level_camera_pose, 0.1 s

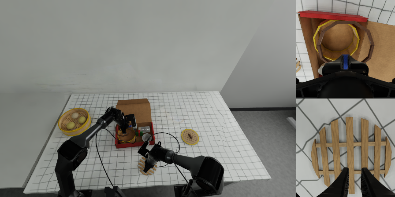R 24 863 259, -12 99 7, 53 0 85, 14. L -130 788 471, 21 96 19, -21 -15 97, 9. Camera 910, 1 73 68, 100 -2 0
R506716315488599507553500585014 L467697368521596519479485597009

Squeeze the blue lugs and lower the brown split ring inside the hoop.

R505719315488599507550500586014 L473705364517598512488490599000
